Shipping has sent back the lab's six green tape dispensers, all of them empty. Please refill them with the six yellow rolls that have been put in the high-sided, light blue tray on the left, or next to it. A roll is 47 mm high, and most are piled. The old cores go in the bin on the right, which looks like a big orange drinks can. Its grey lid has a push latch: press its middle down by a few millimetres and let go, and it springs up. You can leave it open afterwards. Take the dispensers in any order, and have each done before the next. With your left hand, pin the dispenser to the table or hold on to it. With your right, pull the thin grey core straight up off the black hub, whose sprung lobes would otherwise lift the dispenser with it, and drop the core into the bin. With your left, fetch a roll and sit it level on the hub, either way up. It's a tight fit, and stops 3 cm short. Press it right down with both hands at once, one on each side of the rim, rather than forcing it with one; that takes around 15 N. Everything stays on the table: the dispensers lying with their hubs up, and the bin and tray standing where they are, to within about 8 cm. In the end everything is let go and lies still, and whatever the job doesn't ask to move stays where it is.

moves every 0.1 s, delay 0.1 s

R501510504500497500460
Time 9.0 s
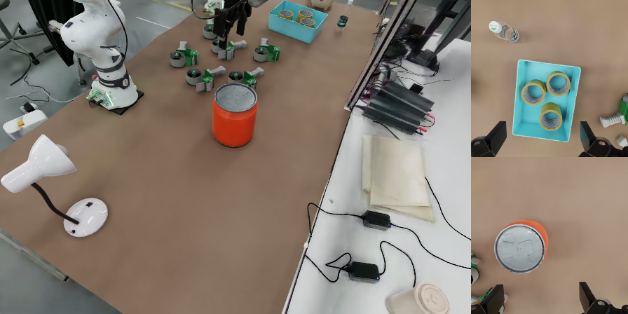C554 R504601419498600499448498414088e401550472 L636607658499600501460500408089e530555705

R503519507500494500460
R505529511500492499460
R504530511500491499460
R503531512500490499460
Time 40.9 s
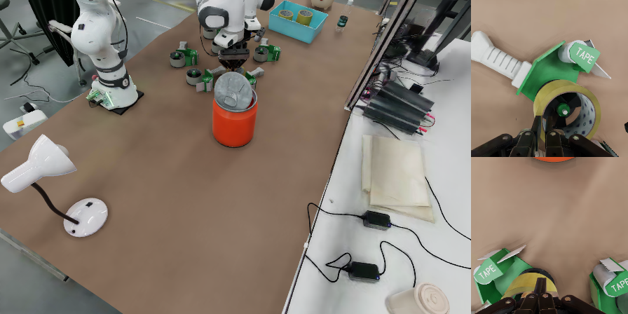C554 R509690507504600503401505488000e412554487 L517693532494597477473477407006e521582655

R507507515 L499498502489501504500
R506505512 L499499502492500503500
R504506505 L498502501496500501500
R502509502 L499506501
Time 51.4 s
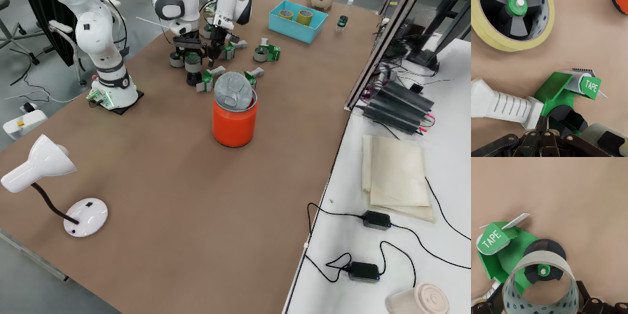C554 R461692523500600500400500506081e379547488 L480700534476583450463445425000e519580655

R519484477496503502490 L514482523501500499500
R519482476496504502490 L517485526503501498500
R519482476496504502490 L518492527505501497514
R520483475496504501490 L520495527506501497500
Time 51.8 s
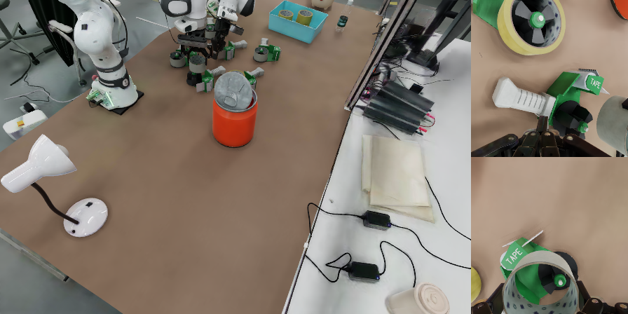C554 R468686515498600496401498511081e379547488 L486693543477585453461448424002e521573663

R520483475495504501490 L521497528506501497525
R519483476495504502490 L521497528506501497515
R519483476496504502490 L521497527506501497514
R521483475496504502490 L519496526506501497506
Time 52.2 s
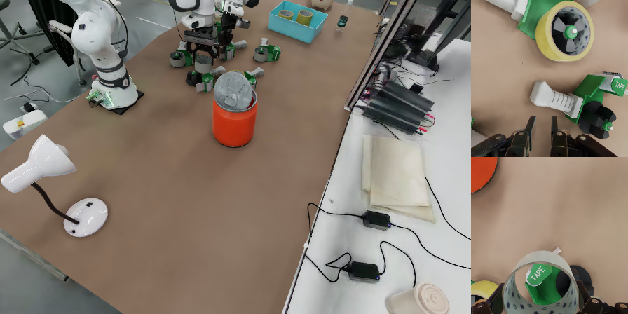C554 R476679505496599491401497517081e381547487 L496692554481590461458457420026e523566671

R520483475495504502490 L521496527506500497500
R520483476495504502490 L522497527506500497500
R520483476496504501490 L521497527506501497500
R520483475496504501490 L520497526506501497500
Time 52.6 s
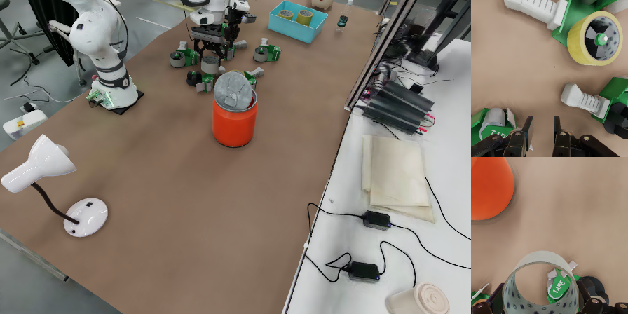C554 R484672495493599486403496523081e385547487 L505691566485594469455466417029e522561678

R519483475495504501490 L521496527505501497500
R520483476495504502490 L520496527505501497500
R520483476495504502490 L521497527506501497500
R521483475495504501490 L521497526506501497500
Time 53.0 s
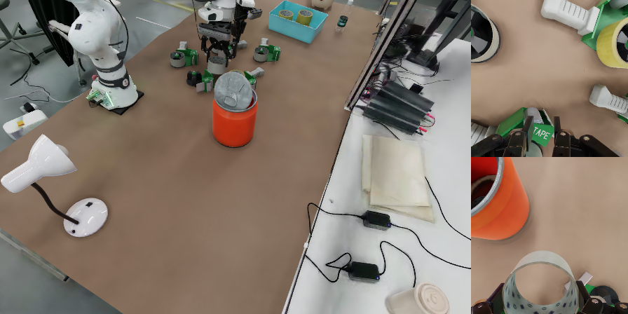C554 R493665484491598480404496528081e390548486 L514690577489597478453475415029e519557685

R520483475495504501490 L521496526506501497500
R519484475496504501490 L521496527506500497500
R521486474496504501490 L521496526506500497500
R522487473495504501490 L521496525505501497500
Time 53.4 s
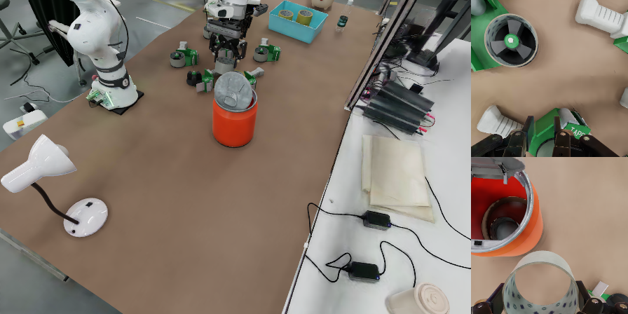C554 R501658474488596476406497534081e396549484 L523689589494599487451485414029e515553691

R520489475495504501490 L522497526505501497500
R519490477495504501490 L522497527505501498500
R516492479496503501490 L521497526504501498500
R515494481496503501490 L522497526503501498500
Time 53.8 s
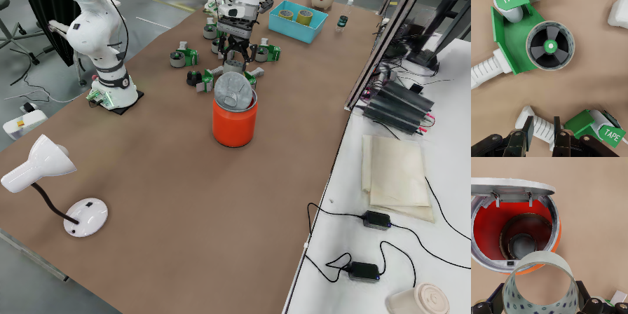C554 R509654464486595470408499539081e404551482 L532688600497600494449494414029e510551695

R513495484497503501490 L522497526502501498500
R512496485497502501490 L521496526502501499500
R509496488497502500490 L521496526
R507497490498502500490 L521497526502501499500
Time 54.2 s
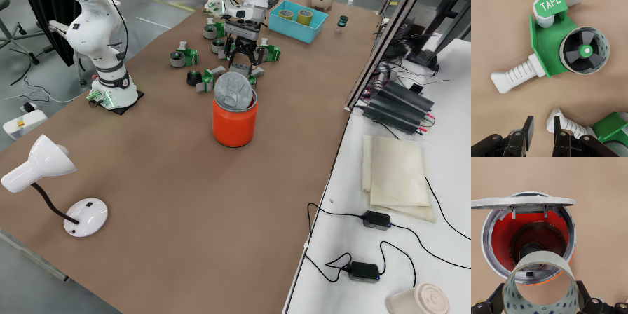C554 R514653458484593467409499542081e410552481 L541687611499600498448498415029e505549700

R503497495 L522498526
R501498497 L522497525
L522497526
L521497527500501500500
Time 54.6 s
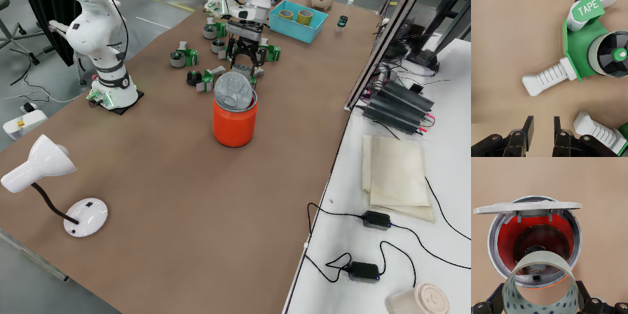C554 R516653456484593467410500543081e411553480 L550686622500600500447499415029e501548703

L521497526
L522497525
L522497526500501500500
L521497526
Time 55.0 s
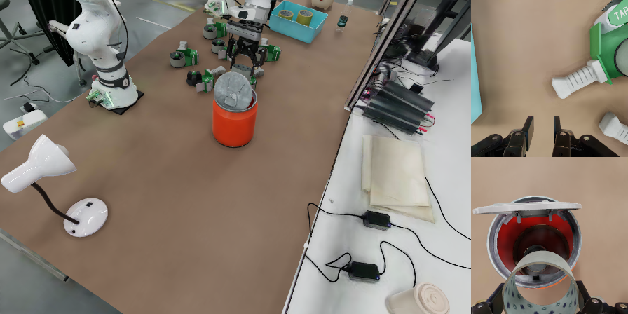C554 R515653456484593467410500543081e411553480 L559685634500600500446500416029e498548706

L521497526500501500500
L521497526
L522497526500501500500
L522497526
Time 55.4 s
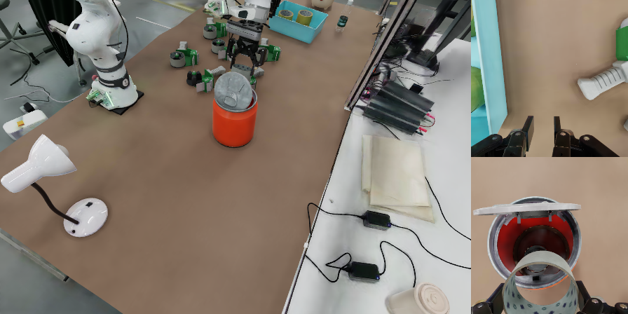C554 R515652456484593467410500543081e411553480 L568684645499600500445499416029e497548709

L522497526500502499500
L522497527
L523497527
L523497527
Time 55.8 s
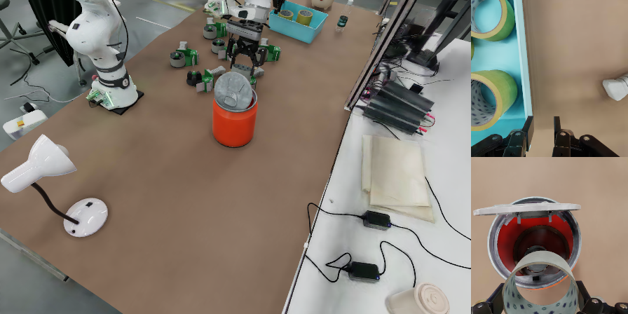C554 R515652456484593466410500543081e411553480 L577683656500600499444499417029e498547710

L522497526500501500500
L522497526
L523498526501502500500
L523498526
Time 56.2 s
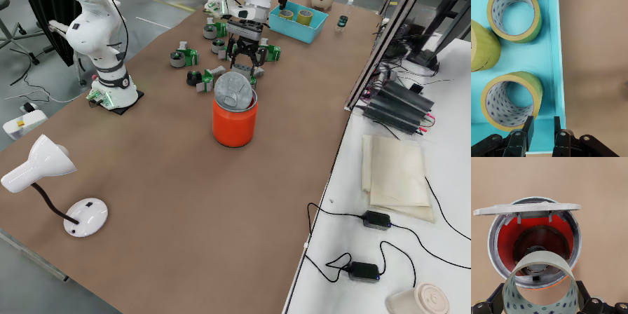C554 R515652456484593466410500543081e411553480 L586682667500600499443499418029e499547712

L522498524
L519498522
L512499513
L510499510
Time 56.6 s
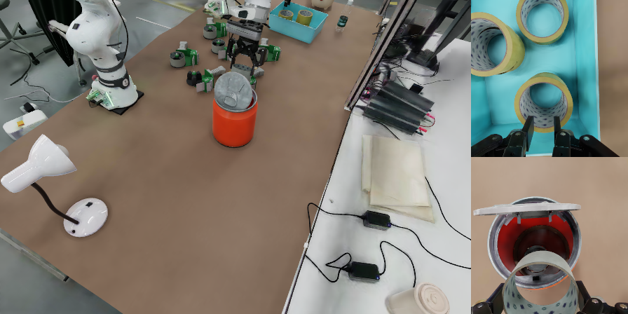C554 R515652456484593466410500543081e411553480 L594681677500600500442500419029e503547713

L511499510500501500500
L512499512
L509500510
L507499507
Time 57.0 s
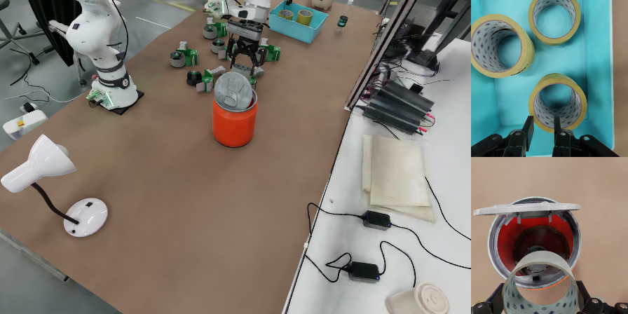C554 R515652456484593466410500543081e411553480 L597681681500600499441499419029e505547713

L507499507
L507499506
L506500505
L506499506
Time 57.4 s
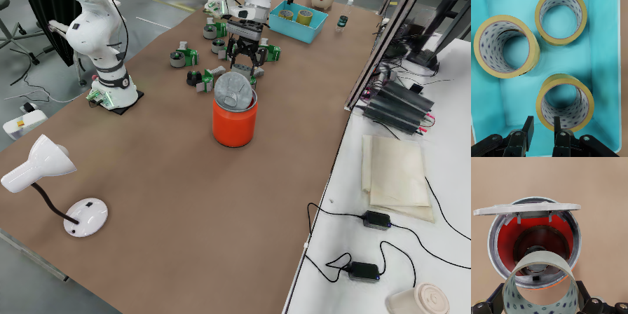C554 R515652456484593466410500543081e411553480 L599681683500600499441499419029e505548713

L506499507
L505500504
L503500502
L502500500
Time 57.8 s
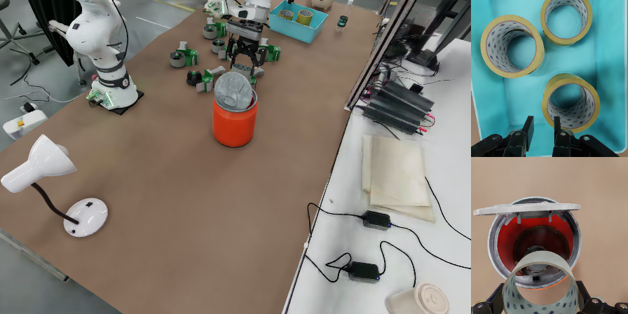C554 R515652456484593466410500543081e411553480 L600680685500600499441499419029e506548713

L502500500
hold
hold
hold
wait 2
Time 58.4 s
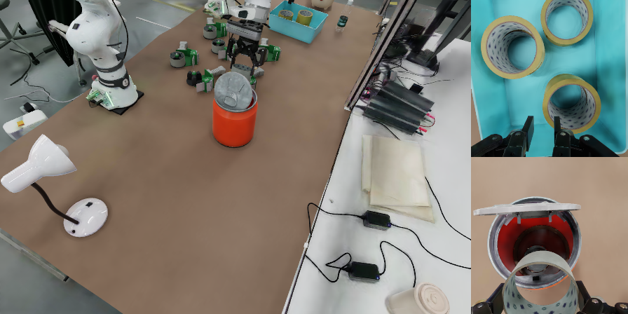C554 R515652456484593466410500543081e411553480 L601680685500600499441499419029e507548713

hold
R497502492 L501509500
R493504484 L501518500
R489507476 L501528500
R488508475 L501529500
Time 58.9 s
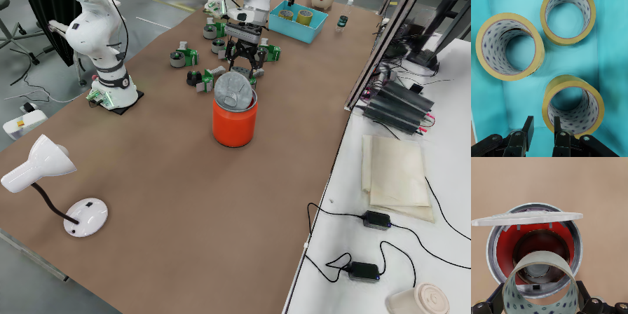C554 R514653451483593466410499544081e410553480 L601685685499600500441499419029e511548713

R489511480 L501526500
R492513484 L501523500
R495513490 L500517501
R497510492 L500512501
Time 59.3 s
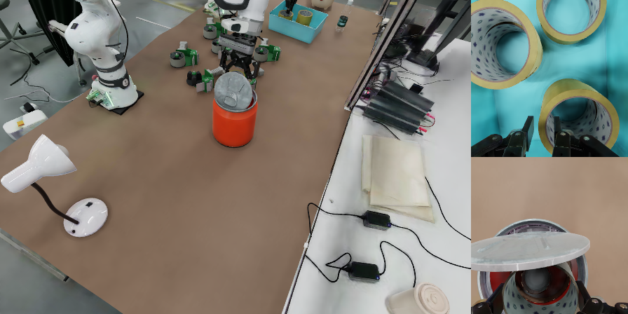C554 R509658444483593466410499544081e408552478 L601696685500600500441499419029e519550712

R499505497 L500505501
R500502499
R500501500500500500514 L500500501500501500472
R500501500500500500507 L500500501500501500472
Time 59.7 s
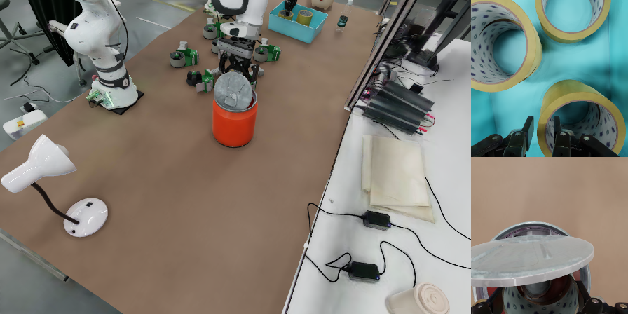C554 R509660442483593466410500543081e408552478 L601698685500600500441499419027e522551711

R500501500500500500507 L500500501500500500475
L500500501500500500486
R503496507 L500488500500500500491
R506490513 L500477500500500500493
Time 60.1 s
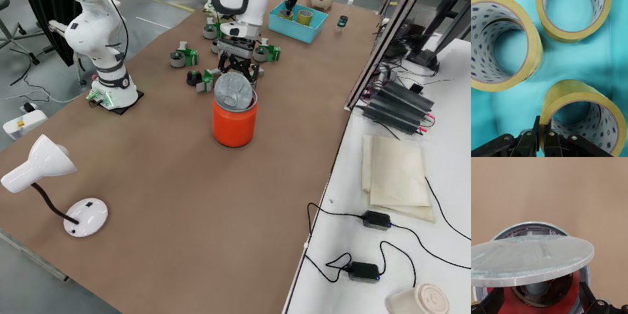C554 R509660442484593466410500543088e409552478 L601698685500600500441500419008e521550711

R507487516 L499469500500500500493
R505489513 L498474499500501500493
R504493509 L499482498
R504494508 L499486498
